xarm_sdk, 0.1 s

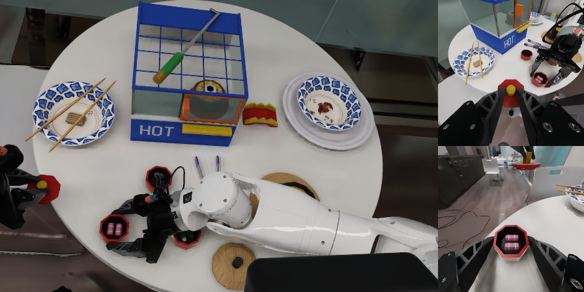R 318 153 18, 12 83 -55, 99 -15 0, 56. L 367 277 125, 41 -56 -72, -81 -59 -1, 16. Camera 5 141 856, 50 -23 -83, -13 -97 19
right.set_servo_cartesian([317.6, 152.9, 18.4, -179.9, -56.8, 81.4])
right.set_gripper_position(674)
left.set_servo_cartesian([367.0, 276.7, 125.1, -179.6, -43.9, -54.3])
left.set_gripper_position(191)

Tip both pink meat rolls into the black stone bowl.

right.set_servo_cartesian([317.5, 153.0, 18.6, -179.8, -56.8, 81.5])
right.set_gripper_position(188)
left.set_servo_cartesian([366.9, 276.8, 125.0, -179.6, -43.9, -54.3])
left.set_gripper_position(0)
